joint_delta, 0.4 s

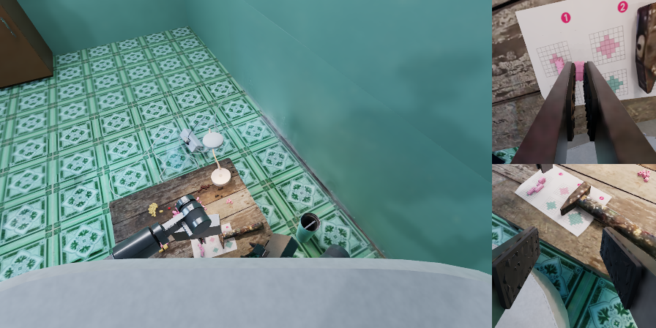R joints 105 -80 -138 -85 29 44 -15, 310 -2 119, 40 58 -71, 83 -56 0, 47. L joints -96 -95 142 -82 -2 89 -62, 373 180 57, 0 0 -100, 16 -99 0, 6. Torso joints 22. Base. Camera 63 3 984, 60 1 -80, 0 -100 -1

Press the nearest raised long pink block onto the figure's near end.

L527500495473523510458494 B500500500
